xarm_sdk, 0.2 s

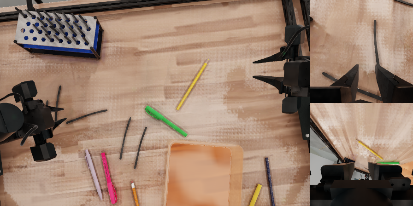R 124 -268 117, 24 75 -61, -94 3 -34, 30. L 77 229 51, 22 -57 -79, -97 -17 -15, 21. Camera 5 -8 699, 11 -1 -99, -11 -99 0
right.set_servo_cartesian([124.0, -267.7, 117.2, -150.9, 45.3, -70.0])
right.set_gripper_position(316)
left.set_servo_cartesian([76.8, 229.0, 51.1, -169.3, -36.5, -86.7])
left.set_gripper_position(224)

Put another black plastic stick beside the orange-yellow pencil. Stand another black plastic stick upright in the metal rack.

right.set_servo_cartesian([124.0, -267.7, 117.2, -150.7, 45.3, -69.9])
right.set_gripper_position(315)
left.set_servo_cartesian([60.9, 229.9, 42.6, -179.4, -38.7, -75.8])
left.set_gripper_position(237)
